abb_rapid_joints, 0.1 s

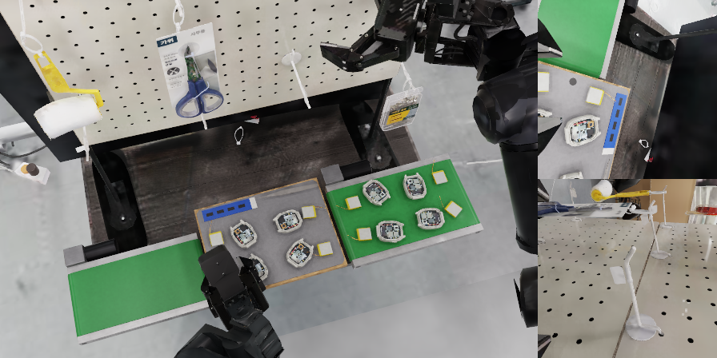R joints -52 -25 12 -89 -21 43 54, 645 -140 594, 54 83 -14, 84 -52 13, 107. L joints 2 1 -25 -111 43 44 61, 449 63 178, 70 12 -70, 25 -96 9, 58. Camera 161 56 1198, 40 -10 -91, -25 -97 0
T_ROB_R: MoveAbsJ [-51.6,-25.0,11.8,-88.7,-21.5,43.2,53.9], vmax, fine, tool0;
T_ROB_R: g_MoveTo 106.6;
T_ROB_L: MoveAbsJ [2.2,0.8,-24.6,-110.9,43.0,44.4,61.3], vmax, fine, tool0;
T_ROB_L: g_MoveTo 57.9;

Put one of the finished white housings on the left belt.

T_ROB_L: MoveAbsJ [-13.0,0.7,-36.7,-96.9,67.4,32.7,88.9], vmax, fine, tool0;
T_ROB_L: g_MoveTo 57.0;
